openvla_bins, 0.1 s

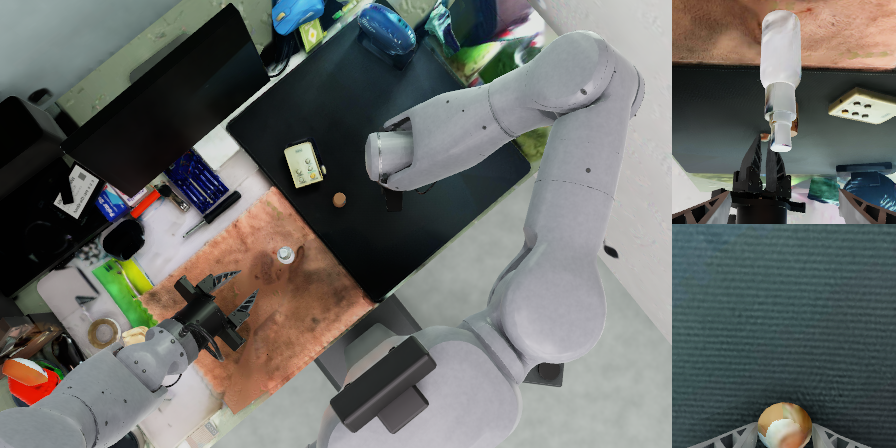R 98 -86 1361, 0 9 100, 4 99 -9, 20. L -146 94 1196, 57 -48 66, -69 -72 7, 40. Camera 1366, 0 -9 -100

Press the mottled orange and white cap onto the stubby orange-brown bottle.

127 128 128 128 128 128 57 128 128 128 128 128 128 129
